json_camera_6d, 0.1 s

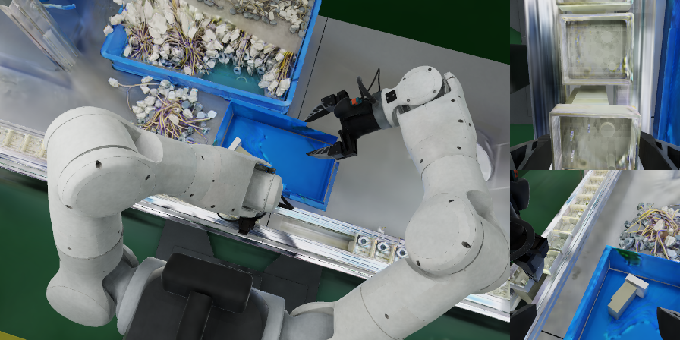R 131 -76 849, -78 26 58, -5 -94 34, 79. L -3 102 947, -1 26 97, 30 -92 25, 51. Camera 1114, 1 -25 -97
{"right": {"position": [0.131, -0.076, 0.849], "rotation": [-0.629, -0.236, -0.740, -0.055, -0.937, 0.345], "gripper": 0.079}, "left": {"position": [-0.003, 0.102, 0.947], "rotation": [-0.953, -0.293, 0.071, 0.302, -0.921, 0.246], "gripper": 0.051}}

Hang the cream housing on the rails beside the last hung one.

{"right": {"position": [0.131, -0.076, 0.849], "rotation": [-0.629, -0.236, -0.741, -0.055, -0.937, 0.345], "gripper": 0.079}, "left": {"position": [-0.005, 0.104, 0.955], "rotation": [-0.954, -0.291, 0.068, 0.298, -0.921, 0.251], "gripper": 0.038}}
